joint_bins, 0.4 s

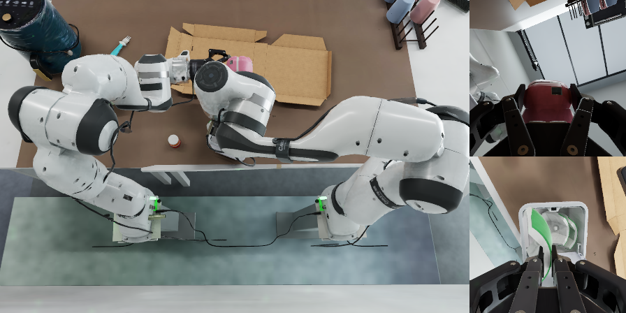R joints 54 -12 14 -119 -5 108 4, 205 47 251, 11 -4 -99, 91 -40 12, 11. L joints -24 2 1 -141 -108 102 -15, 422 3 210, 1 -100 0, 94 1 35, 64. Camera -156 16 1131, 27 0 -96, -1 -100 0

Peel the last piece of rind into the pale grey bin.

128 130 128 123 128 134 129 0 128 128 127 127 126 129 118 69
